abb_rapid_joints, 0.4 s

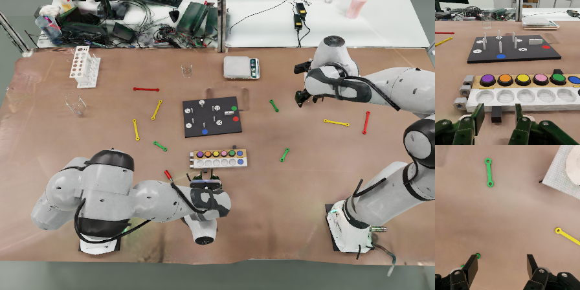R joints 42 -7 -23 -135 -3 128 3, 449 -361 220, 0 0 -100, 35 -94 0, 67. L joints -117 33 22 -134 70 124 -160, 187 81 50, 90 -1 -44, 0 -100 1, 43. Camera -300 28 1286, 45 0 -89, 0 -100 0
T_ROB_R: MoveAbsJ [42.3,-7.3,-22.7,-135.5,-3.4,127.6,2.9], vmax, fine, tool0;
T_ROB_R: g_MoveTo 66.9;
T_ROB_L: MoveAbsJ [-117.3,32.7,22.4,-133.6,69.8,123.6,-159.6], vmax, fine, tool0;
T_ROB_L: g_MoveTo 43.3;

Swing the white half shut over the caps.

T_ROB_R: g_MoveTo 66.6;
T_ROB_L: MoveAbsJ [-117.5,33.2,22.4,-133.1,66.4,123.0,-158.0], vmax, fine, tool0;
T_ROB_L: g_MoveTo 43.7;
